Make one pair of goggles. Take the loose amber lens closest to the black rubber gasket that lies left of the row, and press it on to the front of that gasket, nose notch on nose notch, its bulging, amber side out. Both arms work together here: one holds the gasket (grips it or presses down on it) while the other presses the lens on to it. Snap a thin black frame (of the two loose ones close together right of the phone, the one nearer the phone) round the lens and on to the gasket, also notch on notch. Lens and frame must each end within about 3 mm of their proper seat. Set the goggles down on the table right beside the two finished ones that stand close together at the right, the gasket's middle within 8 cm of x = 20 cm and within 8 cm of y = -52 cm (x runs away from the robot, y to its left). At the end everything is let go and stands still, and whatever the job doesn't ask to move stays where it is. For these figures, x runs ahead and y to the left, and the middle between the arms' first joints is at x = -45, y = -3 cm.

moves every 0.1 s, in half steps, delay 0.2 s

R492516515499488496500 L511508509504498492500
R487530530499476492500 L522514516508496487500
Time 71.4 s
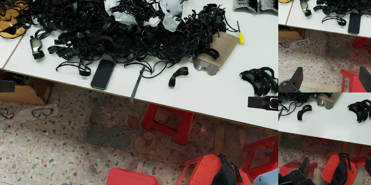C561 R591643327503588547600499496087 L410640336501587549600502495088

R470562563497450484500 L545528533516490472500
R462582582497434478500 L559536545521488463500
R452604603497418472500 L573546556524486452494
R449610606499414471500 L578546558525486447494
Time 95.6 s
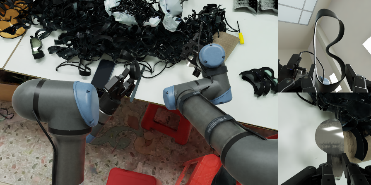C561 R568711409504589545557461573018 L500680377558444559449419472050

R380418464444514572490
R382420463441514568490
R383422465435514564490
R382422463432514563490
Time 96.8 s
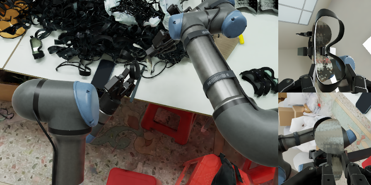C561 R512675390420548464543588522018 L500680377558444559449419472050

hold
hold
hold
hold
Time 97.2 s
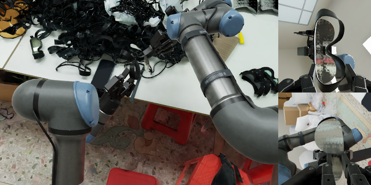C561 R510675390420546462541589521018 L500680377558444559449419472050

R493506498
R485510494502500499490
R473516488504500499490
R467514484506500498490
R470512485
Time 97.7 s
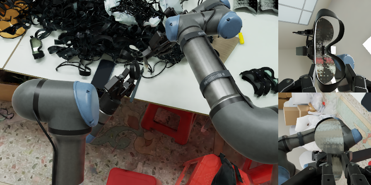C561 R508677389420547463542588521018 L500680377558444559449419472050

R475510487
R482506491
R487504494
R494502496
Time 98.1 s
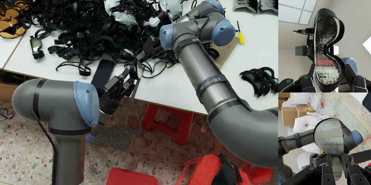C561 R503679387420547464542588522018 L500680377558444559449419472049

hold
hold
hold
hold
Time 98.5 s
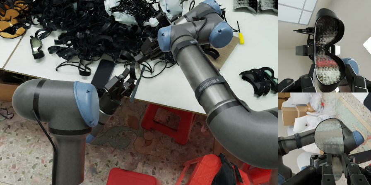C561 R502680386420547464542588522018 L500680377558444559449419472049

R499500498
R497500499
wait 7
R497498499
R497500497
R497500497
hold
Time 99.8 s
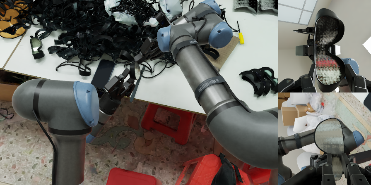C561 R502680386420548464542588522018 L500680377558444559449419472049

hold
hold
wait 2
R499500498500500500514
R500498500500500500510
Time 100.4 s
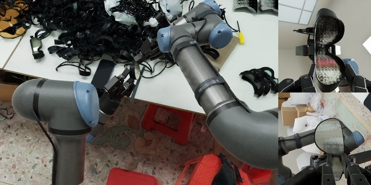C561 R502680386420548464542588523018 L500680376558444559449419472049

R509492503500500500510
R520484508
R540486520508502497500
R551492527513504496500
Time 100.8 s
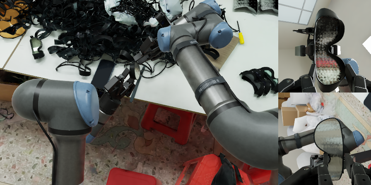C561 R503678386420548464542588523028 L500680376558443559449419472049

R553524533535510484500 L497502499
R547546533551514477500 L493502498
R541582535568518465500 L475502494
R537594534573518461500 L460502488
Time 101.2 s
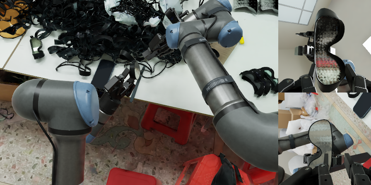C561 R512682392423560478551578536028 L500680376557444559449419472049

R537604534577518453494 L441500482
R537602534576516451494 L434500480
R535600535571514447494 L442500484
R531600536566514446500 L456500487
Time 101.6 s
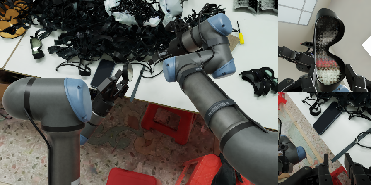C561 R520701398443580519573538557022 L490680374557444559449419472049

R520592540551512451500 L478500492
R510588543541510459500 L491500497
R498566539523506473500
R493550530514502485500
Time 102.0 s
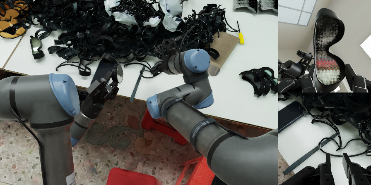C561 R524717406471580552582493557022 L485680372557444559449419472049

R492522515504500494500
R496510506
hold
hold
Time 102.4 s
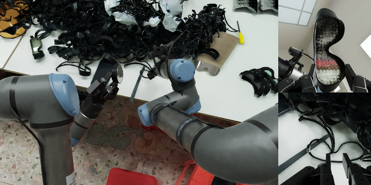C561 R523724409477579557582484555022 L485680372557444559449419472049

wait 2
R496504508
R494512513
R487526525498500501500
R485538532496500501500
R483544537
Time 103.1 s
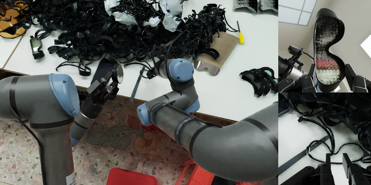C561 R522725411477579557582484555022 L485680372558444559449419472049

R485546537
R487542530
R490538527
R495526516
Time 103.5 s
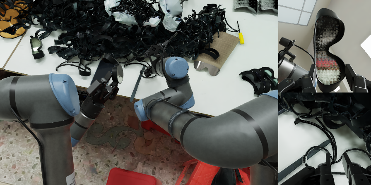C561 R519733418477580556582485555022 L485680372558444559449419472049

R496518512
R497508505
R499506503
hold
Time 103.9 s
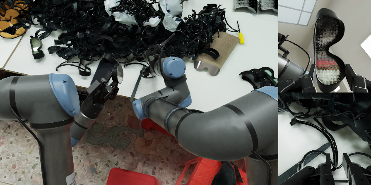C561 R518736420477580556582485555022 L485680372558444559449419472049

hold
R500502500498502501478
R500502500498502501478
R500502500498502501479
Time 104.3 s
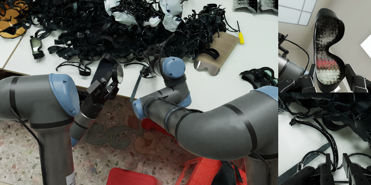C561 R518736420477580556582485555021 L485680372558444559449419472049

R500500500500500500494
hold
hold
hold
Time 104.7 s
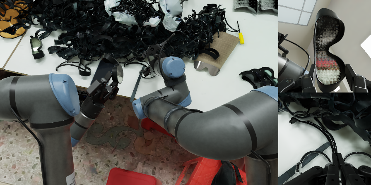C561 R518737420477580556582485555003 L485680372558444559449419472049

hold
R500498500499500498497
hold
R500494500500500494497
R500500500500500500497
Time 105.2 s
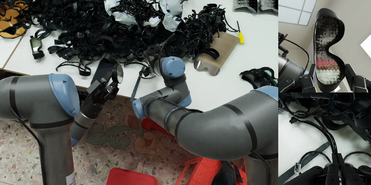C561 R518737420478580555582485555003 L485680372558444559449419472049

hold
hold
hold
hold
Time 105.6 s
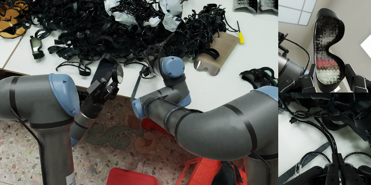C561 R518737420478580555582485555003 L485680372558444559449419472049

R502496499499502496497
R502494499499502492497
R501484497499506485497
R501476497501506483497
R504472492499512484497
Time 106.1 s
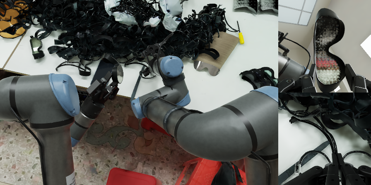C561 R519736420482581555582482554003 L485680372558444559449419472049

R508472491499514485497
R511478482499520490497
R515484476500524494497
R520490470499526498497
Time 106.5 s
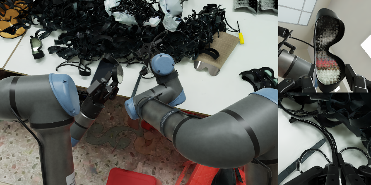C561 R520732418495583555584474547003 L485680372558444559449419472049

R521492470500526500497
R523490473501520502497
R521488476503516503497
R516486484503508503497
